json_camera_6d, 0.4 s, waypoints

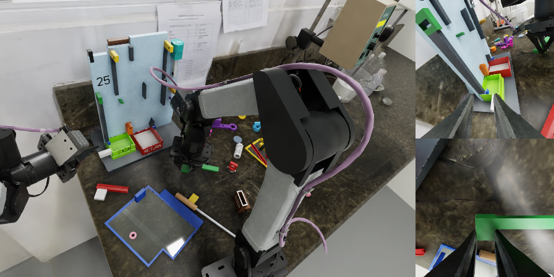R -63 83 671, -24 64 73, 97 22 13, 22. L -290 13 576, 52 -38 76, 60 80 -1, 26. Camera 597, 20 -64 -74
{"right": {"position": [-0.063, 0.083, 0.671], "rotation": [0.078, -0.734, 0.675, 0.967, 0.220, 0.128], "gripper": 0.022}, "left": {"position": [-0.290, 0.013, 0.576], "rotation": [0.608, -0.464, -0.644, 0.598, 0.802, -0.013], "gripper": 0.026}}

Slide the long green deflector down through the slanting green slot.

{"right": {"position": [-0.072, 0.065, 0.625], "rotation": [-0.214, -0.836, 0.506, 0.933, -0.021, 0.360], "gripper": 0.000}, "left": {"position": [-0.275, 0.020, 0.556], "rotation": [0.513, -0.677, -0.527, 0.672, 0.699, -0.243], "gripper": 0.026}}
